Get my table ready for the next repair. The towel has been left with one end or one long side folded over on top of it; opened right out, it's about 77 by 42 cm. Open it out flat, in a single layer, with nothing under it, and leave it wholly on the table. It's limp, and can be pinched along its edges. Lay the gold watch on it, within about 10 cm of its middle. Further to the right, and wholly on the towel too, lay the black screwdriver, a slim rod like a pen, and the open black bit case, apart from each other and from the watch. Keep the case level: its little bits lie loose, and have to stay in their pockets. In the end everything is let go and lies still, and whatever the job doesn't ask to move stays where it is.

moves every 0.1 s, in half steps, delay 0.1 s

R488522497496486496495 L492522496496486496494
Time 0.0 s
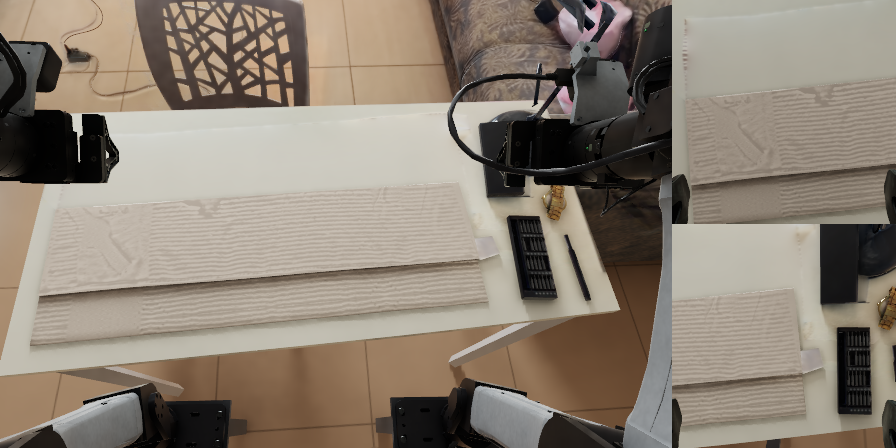C564 R567604323500587549600499501098 L429603320499586551600500503099

R474542497492472492495 L484542491492472492494
R464562494489458489491 L479562485491458487491
R456562492491450486493 L475562483491450487494
R456556492495446486490 L471556482495444488491
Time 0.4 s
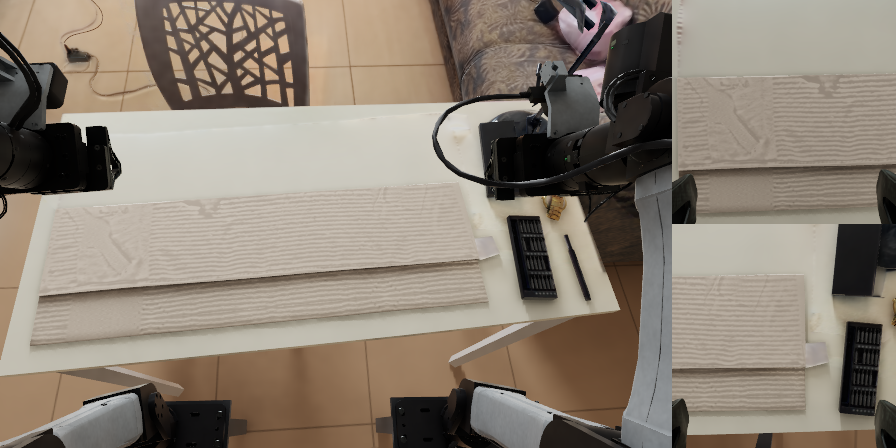C564 R564613322497590543599497513090 L427612318497590545599496514089

R454556492497442486494 L469554484495442488494
R454556494497442486491 L467556484495442488490
R452558494495442486494 L469558484495442488493
R452558494495442488491 L469560484495442488491
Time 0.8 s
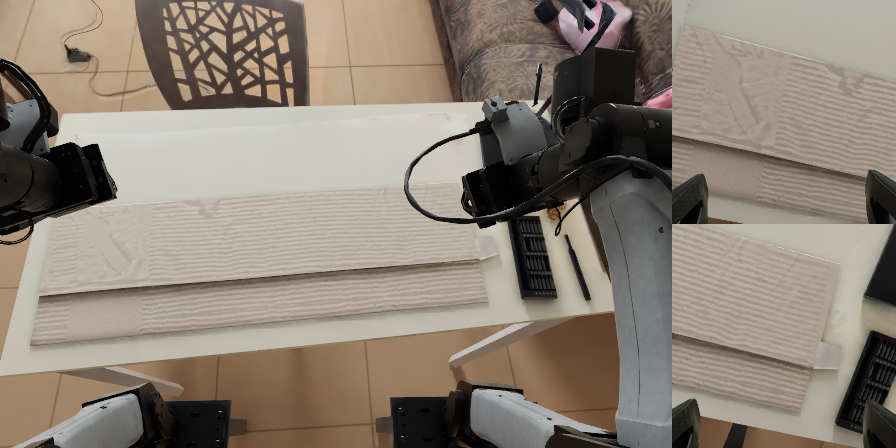C564 R557624321493593535592492539078 L424623316492593537591492540078

R454560494493442488493 L471560482493440488494
R456564494493442486490 L469558482493440488490
R456566494491442486494 L471560482493440488493
R456572494489444485491 L471566482491442487491
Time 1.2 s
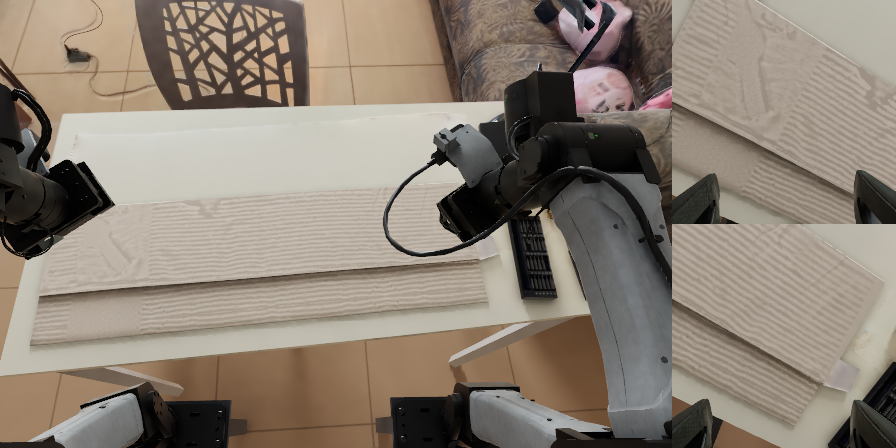C564 R550633320489595529577489563067 L420633313489595530576489564067

R458572494487444485494 L471572482489442487494
R460574492487444485491 L471572482487442487491
R460572492487444485493 L471572482487442487493
R460574490487444485490 L471570482487442487490
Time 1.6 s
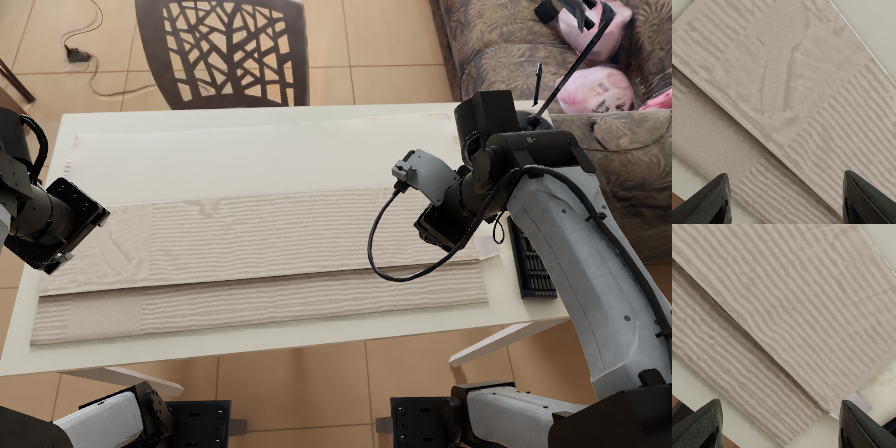C564 R543644320489597520556490582056 L416644310489597521556489582056

R461572488487444485494 L471572480487442487494
R463574488487444485491 L473572479487442487491
R463572486487444485494 L475572477487444487494
R477552489491460487500 L485548483488458491500
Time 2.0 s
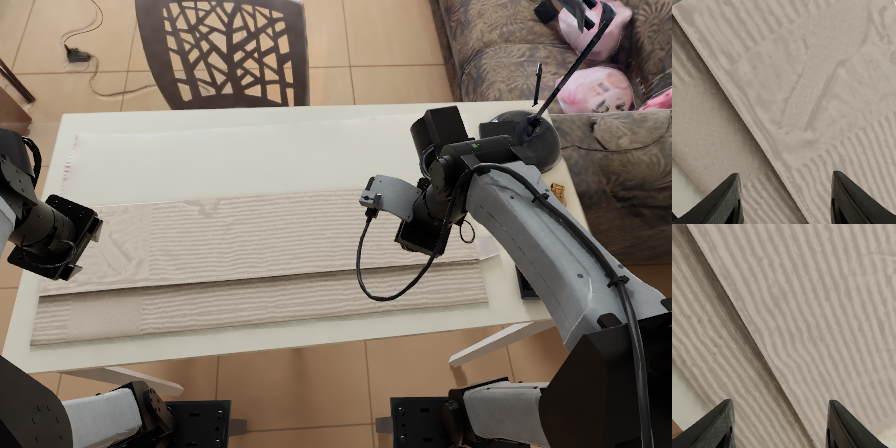C564 R537656320492599512531491595044 L411655309491599512530491595044

R479546487491464489493 L487544483490462491493
R483542487491466489493 L489540483490464491493
R481546485489466489500 L489546479489466489500
R487540481486472491500 L495538480489474489500
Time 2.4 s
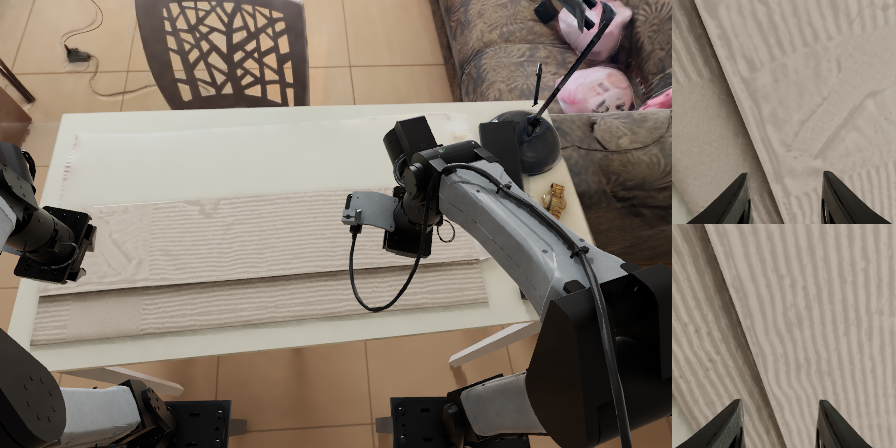C564 R532662320495599508513492599037 L408662308493599508512493599037

R491534482488476491494 L499530482490478491494
R493528482488480493494 L501526482492480492494
R491528480488480493500 L503526482490480491500
R493528478488482493500 L505528480491482489500
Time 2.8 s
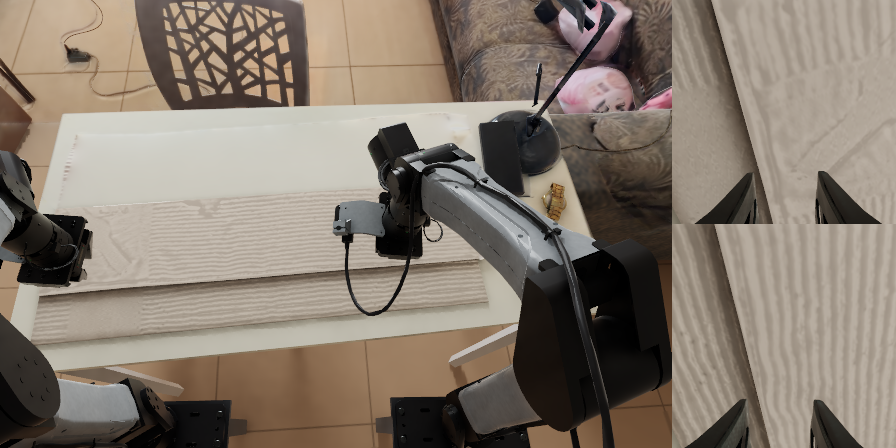C564 R530666320497600506502494600031 L406666307494600505502495600032

R495526478488482493500 L505526480491484489500
R495526478488484493500 L505524480491484489500
R495526478488484491500 L505524480491484489500
R499522478488486493500 L509520480490486491500
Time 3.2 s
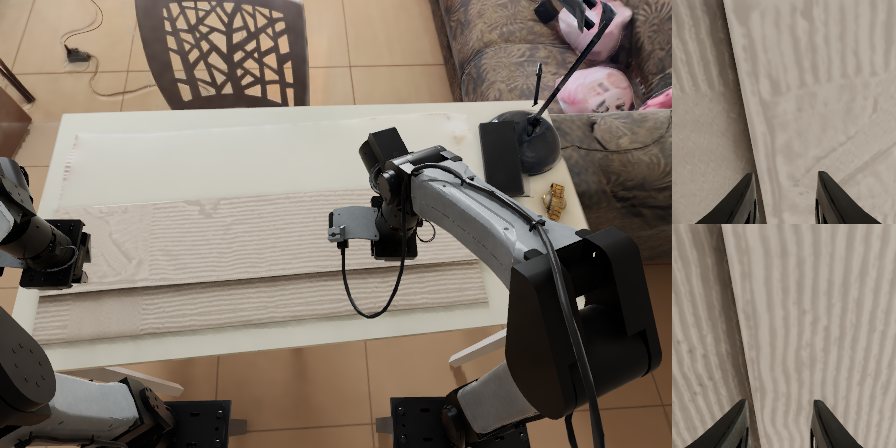C564 R528669320498600505496495600031 L405669306496600504495496600031

R501516478488490493500 L511514483490490493500
R505512478490494495500 L511510483490494493500
R505510478490496495500 L511508483490496493500
R505508478490496495500 L511508483492496494500
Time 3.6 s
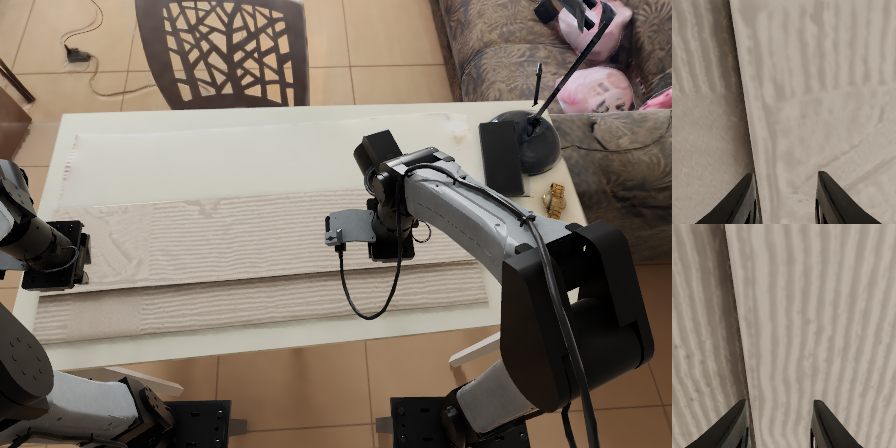C564 R528670320499600504493496600031 L404670306496600503491497600031

R505510476488496495500 L511506483492496494500
R505508476490496495500 L511506483492498494500
R505508480490498497500 L511506485492498494500
R505504484492498498500 L509504488494498496500
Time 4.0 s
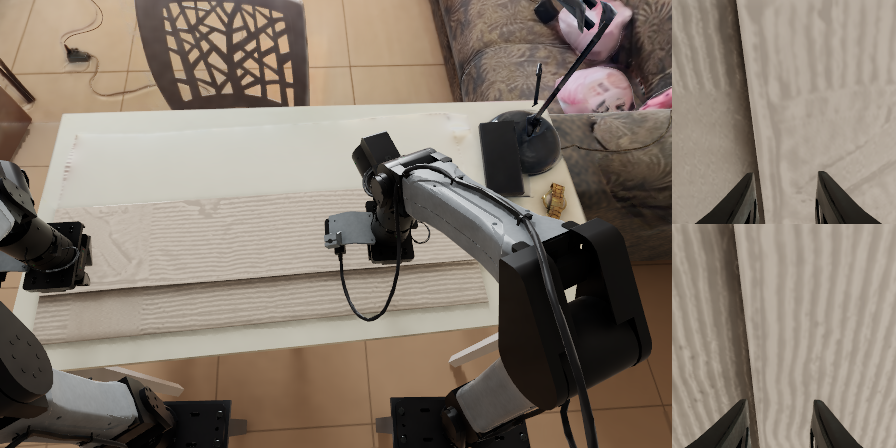C564 R528671319500600502491498600031 L405671305498600502490498599031

R502500492 L504502492
L502500496
hold
R498498504
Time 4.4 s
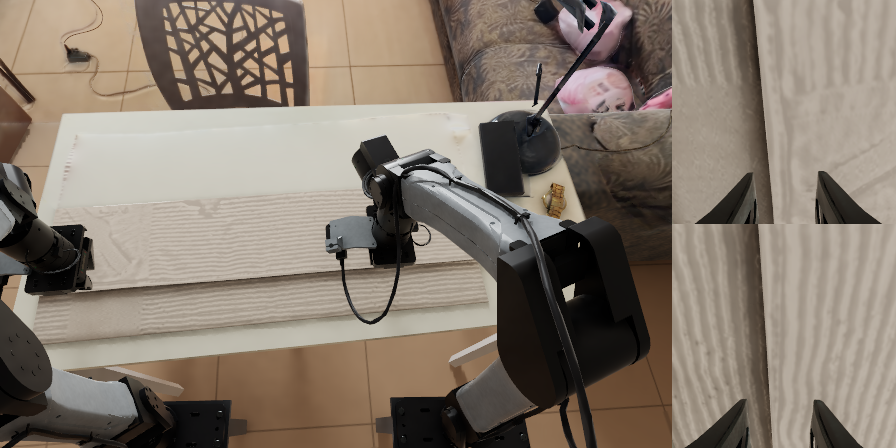C564 R529672317501600499490501600031 L406671304499600499489501599031

R498498504
R498498504
R498498504
R498498504
R498498504
R498498504
R498498504
R498498504
R498498504
R498498504
R498498504
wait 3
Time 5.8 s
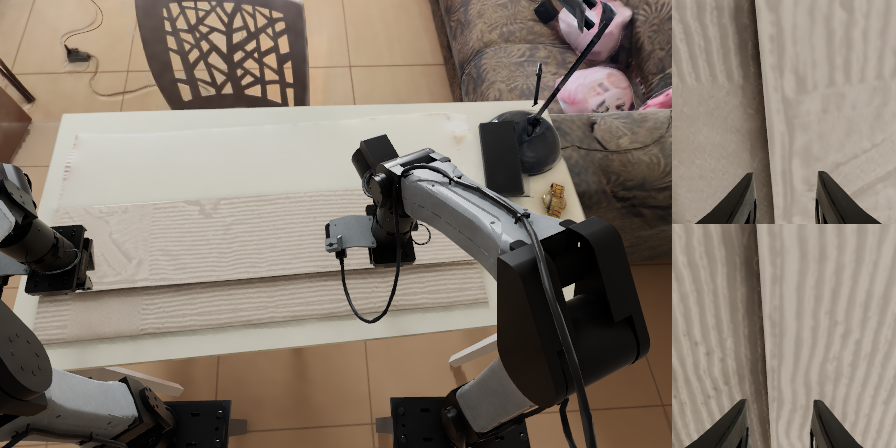C564 R528671317501600499490501600031 L406671304499600499489501599031

hold
R500506500 L500504500
R500512498 L500510498
R500514498 L500514496
R500518498 L498514500
R502524496 L496516504
R504526492 L494514506
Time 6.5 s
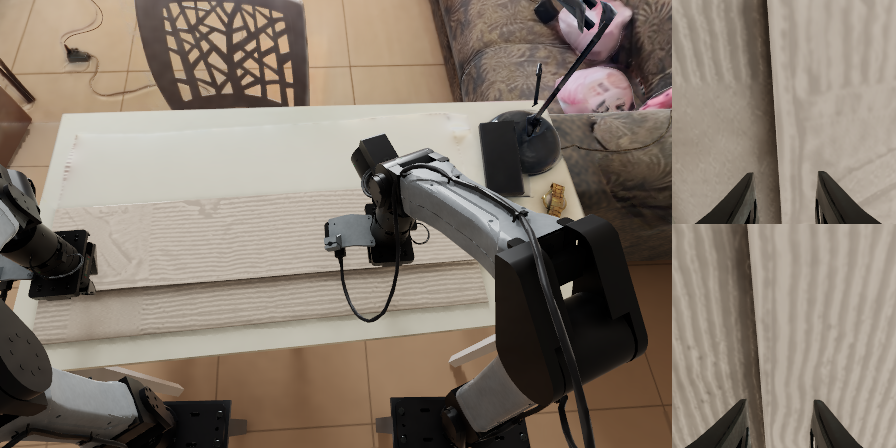C564 R528672318500600500490500600031 L407673303500600498489502599031

R505528490 L496518506
R505526490 L496520504
R502526492 L498522504
R504526492 L498522504
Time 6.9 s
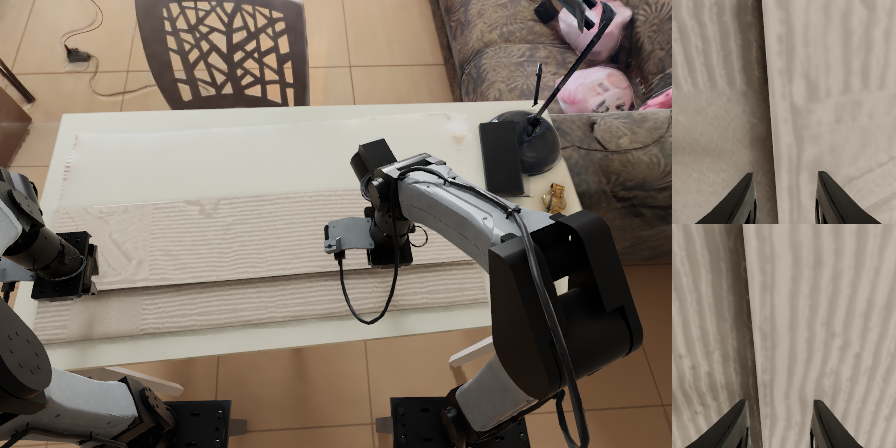C564 R528675318500600500490500600031 L406675303499600499489501599031

R504528492 L496522504
R504526492 L496520504
R502526492 L498522504
R502526492 L498522504
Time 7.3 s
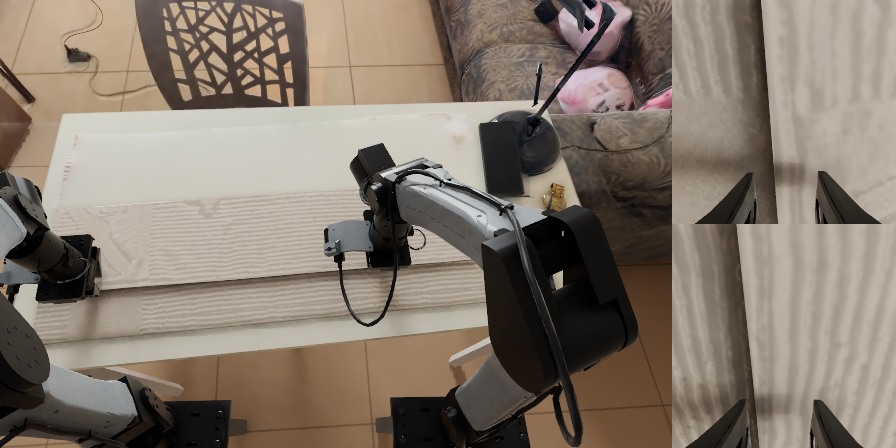C564 R528677318500600500490500600031 L406678303499600499489501599031

R504526492 L498522504
R505526490 L498522504
R500500500 L500500500
R500500500
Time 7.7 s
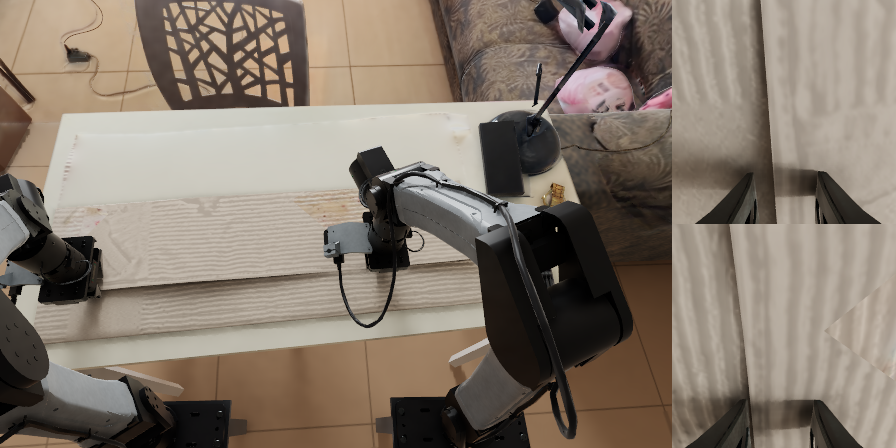C564 R528679318500600500490500600031 L406679303499600500489500599031

hold
L500496500
R502502496 L500494500
R502502496 L500492500
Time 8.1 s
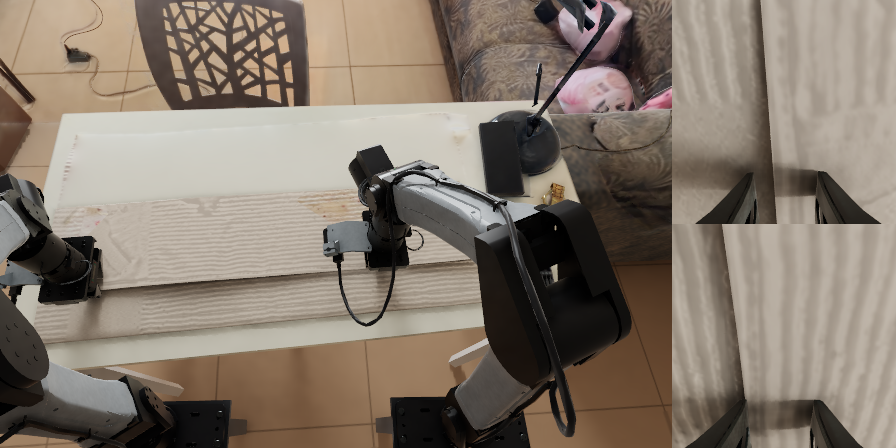C564 R527679319500600500490500600031 L406679303499600500489500599031

R502502496 L500494500
R502502496 L500494500
R502506496 L500494500
R502512496 L500494500
R502514496 L500494500
R502518496 L500494500
R500500500 L500494500
L498494502
L496494506
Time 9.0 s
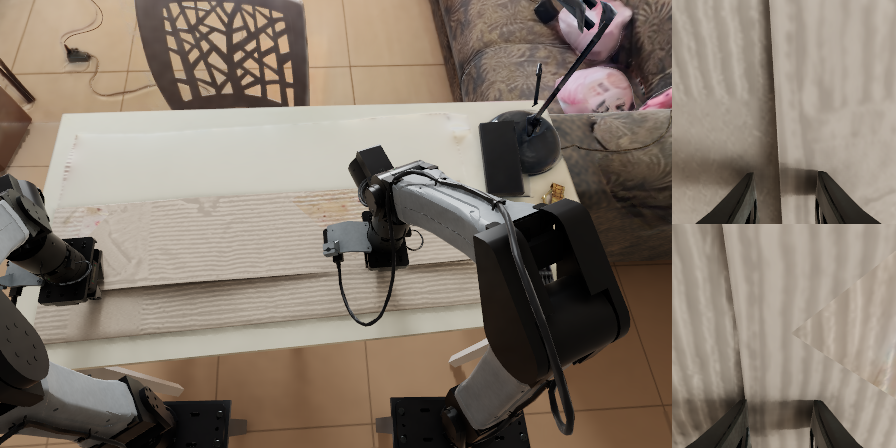C564 R528680319500600500490500600031 L407679302500600498489502599031

L496496508
L496496506
L498498504
L498500504
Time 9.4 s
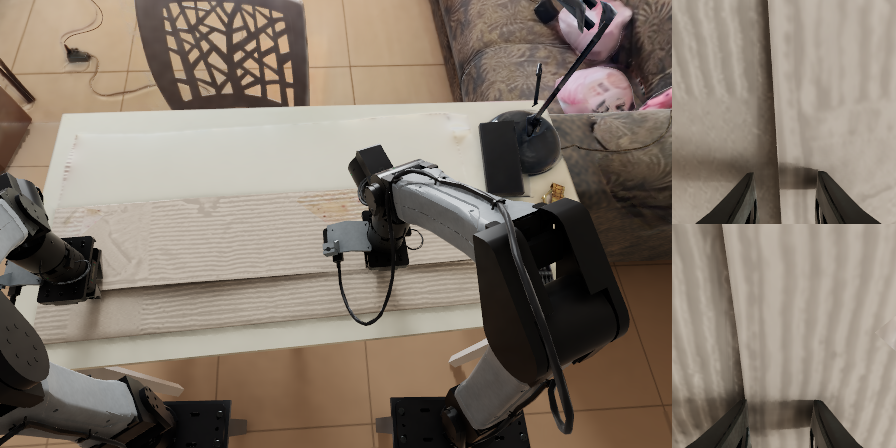C564 R527679319500600499490501600031 L407678302500600499489501599031

hold
hold
R500502500502500500469 L498502502502500500469
R500502500502500500469 L498502502502500500469
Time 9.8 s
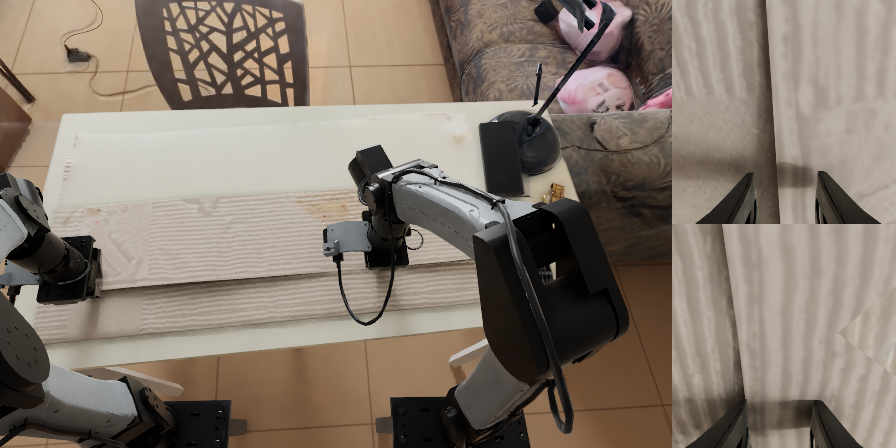C564 R528679319501600499490501600022 L407678303500600499489501599022

R500502502502500500488 L500502502500500500488
R500502502502500500492 L500502500500500500491
R500502502502500500492 L500502500500500500492
R500502502502500500492 L500502498500500500492
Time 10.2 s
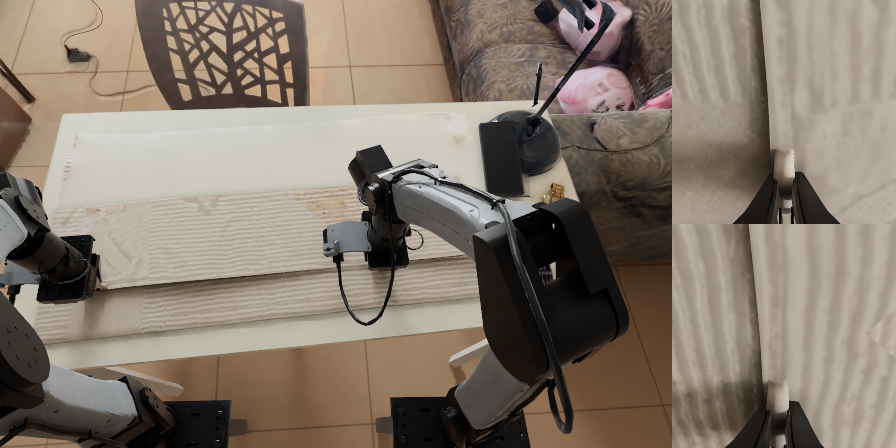C564 R527679318500600499490501599009 L406678303499600500489500599009

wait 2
L500502496
L500502496
L500502496
L500502496
L500502496
L500502496
L500502496
L500502496
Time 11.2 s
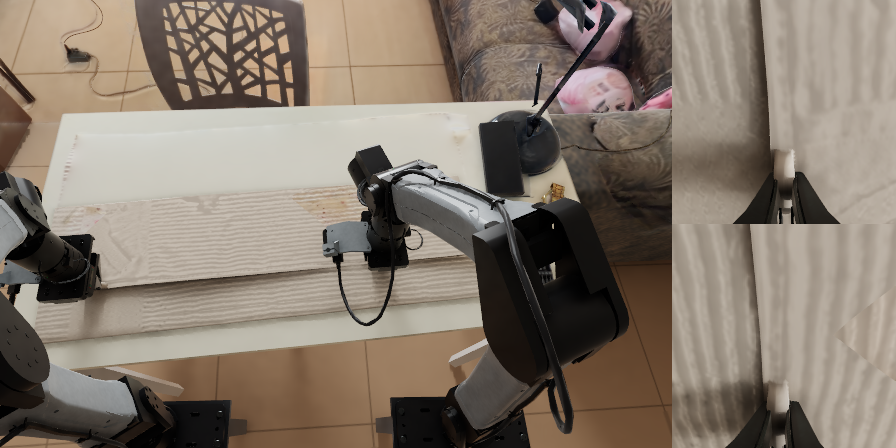C564 R527680319500600499489501599009 L406678303499600500489500599009

L500502496
L500502496
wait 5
R500482500502502500492 L500484502502500502492
R500464502506502500492 L500470506506500502492
R498432508510500501492 L499440512510500503492
R495400512516500503492 L499414520516500503492
R495374528522500503492 L498394536520500501492
R496362540524500501492 L498386546522500501492
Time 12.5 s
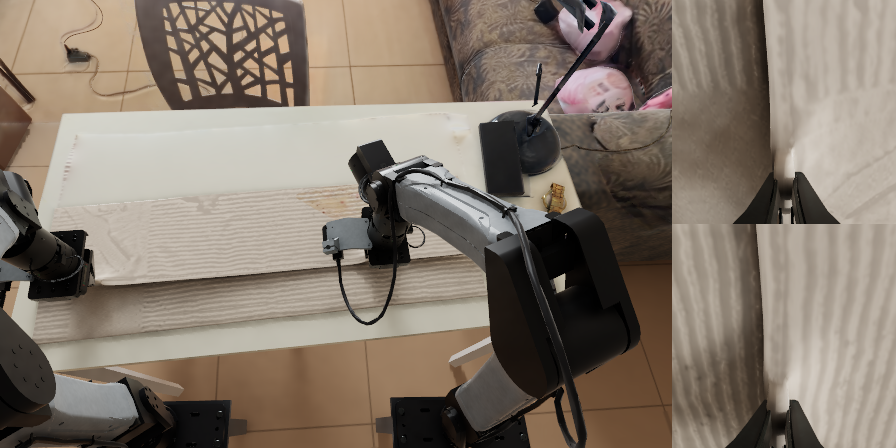C564 R527673320499600503489497599009 L406671304497600504489495599009

R497368552524500499492 L501390558520500497492
R503378558522502497492 L507396564518500497492
R507388564520502497492 L506402576518498495492
R508396571520500497492 L508412585518498495492
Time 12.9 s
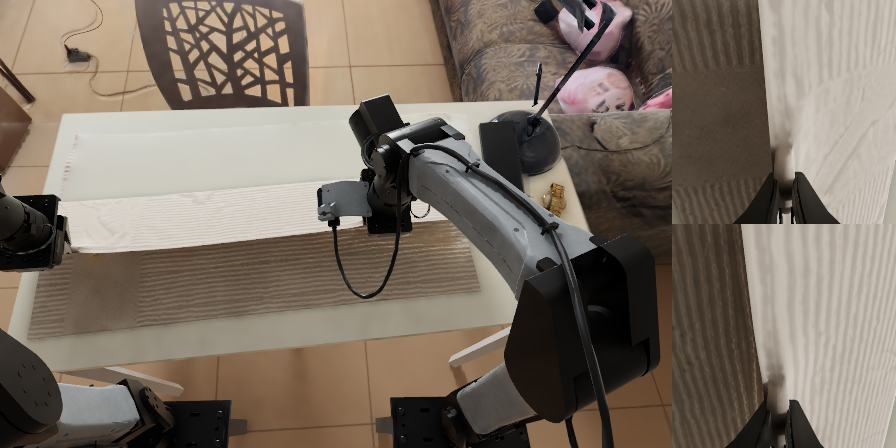C564 R523655329496598517489483598009 L403653313493599515490484598009

R506412580518500497492 L507428592516498493492
R508428587516500495492 L507438598516496491492
R508446587514500495492 L507452602516496491492
R508452587514500495492 L507460602518496493492
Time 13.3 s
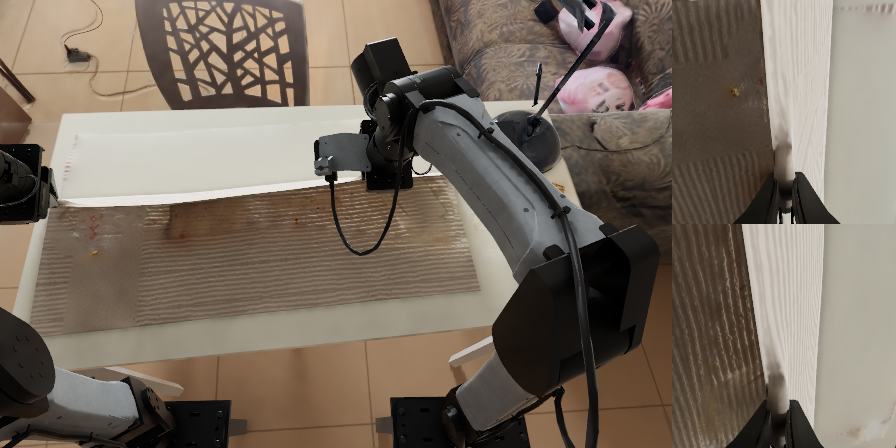C564 R521642343494596528490472595009 L401641326493597523492476597009

R508462571512500495492 L508472587514496493492
R508470573514500495492 L505480588516496493492
R508476577514500497492 L503484596518494493492
R508478575514500497492 L505488592516496493492
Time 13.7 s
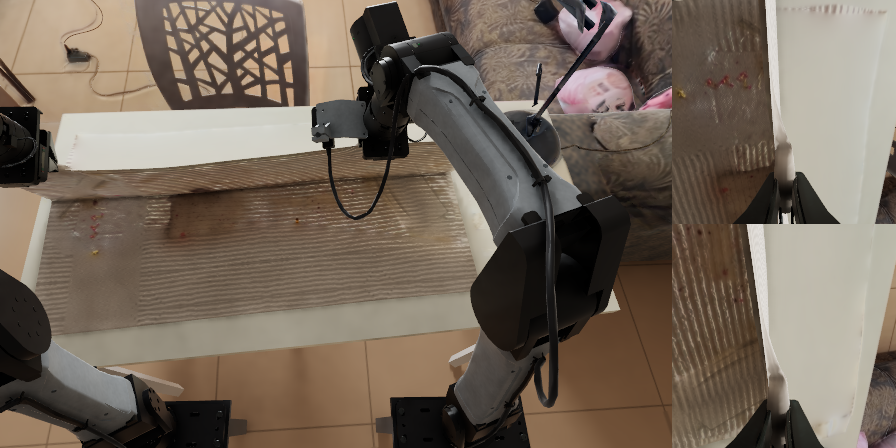C564 R520639355494594534490466593009 L400637338493596528492471595009

R508488583516500497492 L505494600518496495492
R506496586518500497492 L502498606520496495492
R506500580516500497492 L503502600522496495492
R506512584516500497492 L503514602520498495492
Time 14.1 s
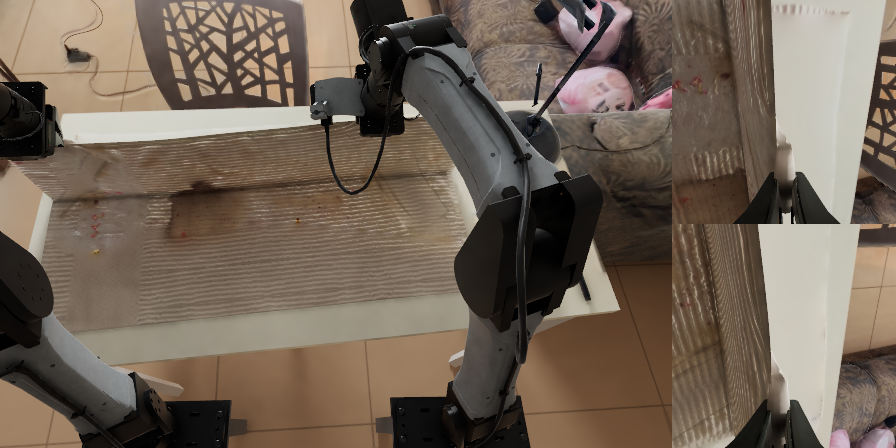C564 R519638367493591541490459591009 L399638350493594533490467594009

R504520584514500497492 L503522604520498497492
R506522574512500497492 L503524598516500497492
R506534572508500496492 L503536596514500497492
R506540570504500496492 L503544592510498495492
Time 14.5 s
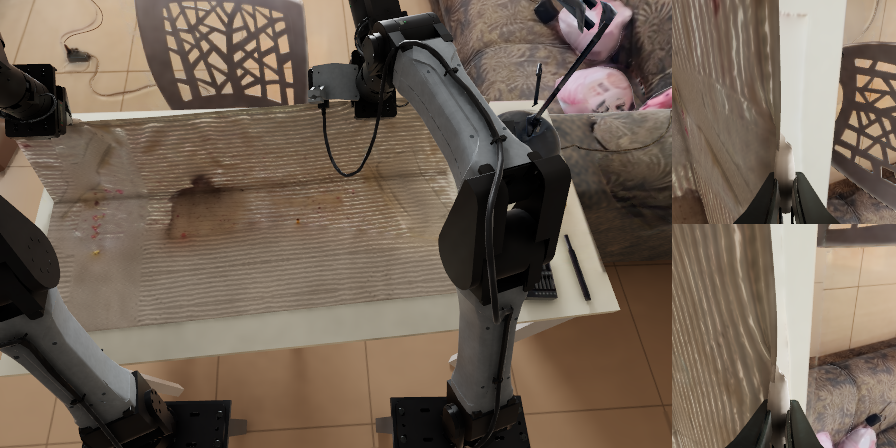C564 R518642380493588547491452587009 L398641362492592539490461591009

R507536564 L504542582508498494492
R507544562 L504550580508498494492
R507548556 L504554576508498496492
R507538550 L504548570510498497492
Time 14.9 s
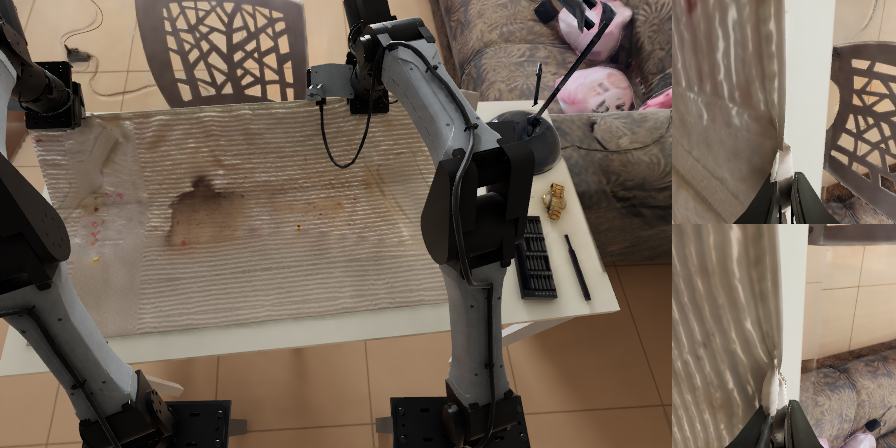C564 R517652389494588546490453588009 L397650371493592539491461591009

R507544550506500498492 L504558568510498497492
R507550550506500498492 L505564566510498497492
R507542548508500498492 L503558562510498497492
R508540544508502498492 L503556558510498499492
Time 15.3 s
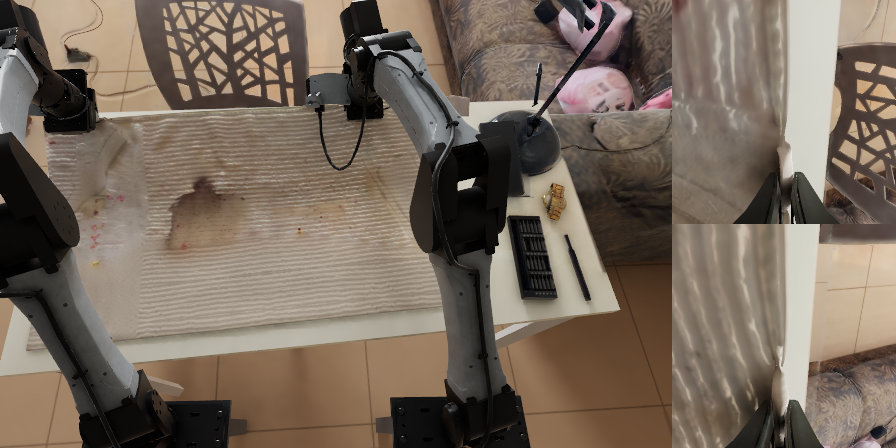C564 R517663394495589545489455589009 L396660378494592538490461592009

R508532538510502501492 L505546550510498499492
R508522536510502501492 L506538546512500499492
R508522536510502501492 L508532544512500499492
R510526533508502500492 L508532538510500499492
